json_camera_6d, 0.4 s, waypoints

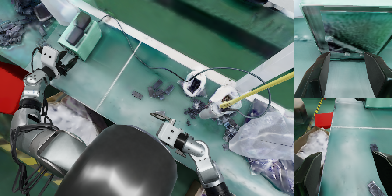R 4 85 623, -83 -37 42, 48 -86 18, 62. L -290 -159 743, 45 -66 61, 87 48 -12, 44. Camera 728, 0 -21 -98
{"right": {"position": [0.004, 0.085, 0.623], "rotation": [-0.295, -0.356, -0.886, 0.480, -0.858, 0.185], "gripper": 0.062}, "left": {"position": [-0.290, -0.159, 0.743], "rotation": [0.217, -0.579, -0.786, 0.867, 0.484, -0.117], "gripper": 0.044}}

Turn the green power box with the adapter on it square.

{"right": {"position": [0.004, 0.085, 0.623], "rotation": [-0.294, -0.357, -0.886, 0.480, -0.857, 0.186], "gripper": 0.062}, "left": {"position": [-0.293, -0.153, 0.724], "rotation": [0.216, -0.548, -0.808, 0.858, 0.502, -0.112], "gripper": 0.045}}
